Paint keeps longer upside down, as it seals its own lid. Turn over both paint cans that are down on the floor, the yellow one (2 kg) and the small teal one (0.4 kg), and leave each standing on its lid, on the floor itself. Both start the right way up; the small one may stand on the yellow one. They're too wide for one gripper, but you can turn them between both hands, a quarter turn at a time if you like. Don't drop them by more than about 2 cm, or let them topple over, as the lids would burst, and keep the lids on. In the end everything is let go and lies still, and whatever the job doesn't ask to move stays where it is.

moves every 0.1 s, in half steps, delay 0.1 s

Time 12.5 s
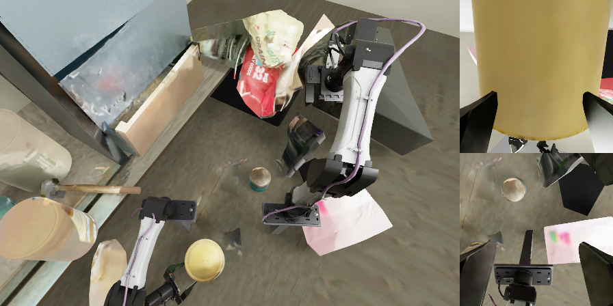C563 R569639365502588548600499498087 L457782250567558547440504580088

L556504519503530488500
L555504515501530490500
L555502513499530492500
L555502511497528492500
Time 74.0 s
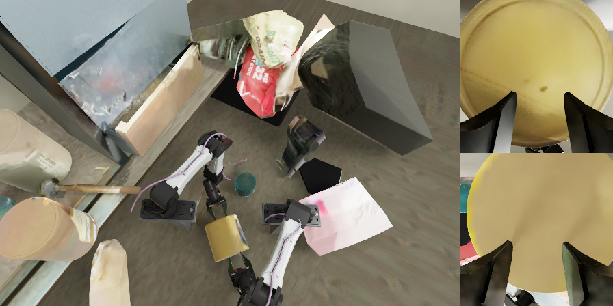C563 R506784265473564572407504462052 L489787305530558425594496535049

R520458432494504497500 L504480434480496502500
R522458438496504498500 L492484437483500504500
R518460448502504498500 L477488461495502509500
R517464456504504500500 L464490483505504513500
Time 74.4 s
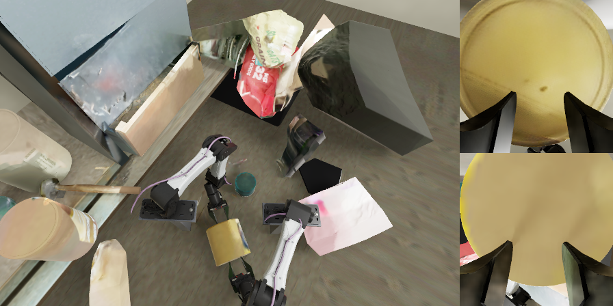C563 R506782260472564572408503462052 L491787301530558424594497534049

R518470464506502501500 L469496504514500514500
R525478477510502501500 L479502526520498515500
R528486485512502499500 L501520544533494510500
R528488483512502499500 L519540561542490505500
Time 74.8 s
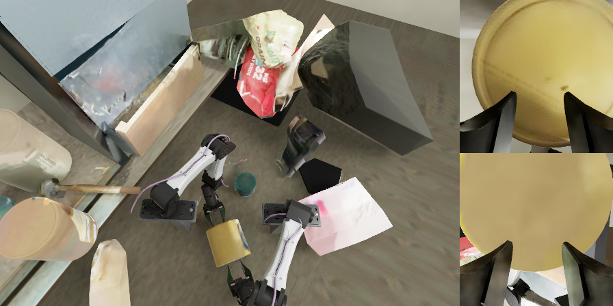C563 R505780257471560574407502462052 L485787298524563426594504534049

R527486479510502499500 L534560569550486502500
R525486475506502501500 L544572570552486502500
R525484475 L541556557542488499500
R525490475502502498500 L536552537536492500500
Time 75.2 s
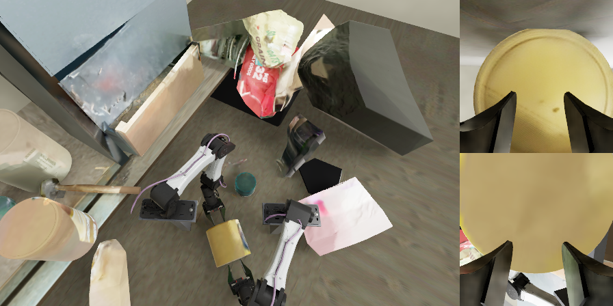C563 R505780258470555578407503462052 L486795304523576440592503539049

R523494473 L524546515528494501500
R523498473500502498500 L518540504522496503500
R525498475 L505528493514498502500
R525496473498502498500 L499516488506500501500
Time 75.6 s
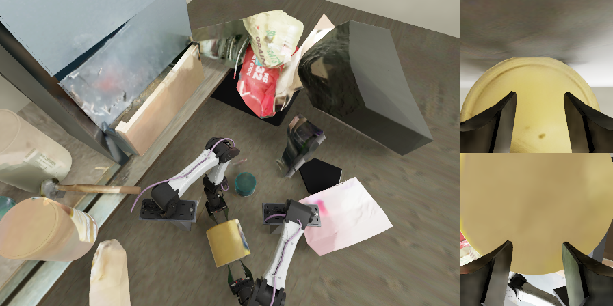C563 R505781258469553579407503462052 L489801305522584450592500540049

R526496471 L497508488
R524496471494502499500 L498506486502504498500
R524496469494504499500 L498504484500504498500
R524498471494504499500 L498502484500506498500
